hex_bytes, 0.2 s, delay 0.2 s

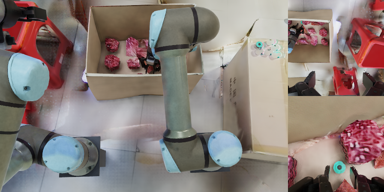R 41 1299 549, -10 91 -39, -97 0 26, 41. L -332 563 404, -1 88 48, -100 1 -4, 88. Camera 1377, 0 96 29, 100 0 0

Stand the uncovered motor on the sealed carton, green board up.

7F380985B800800800891800800800800800800001
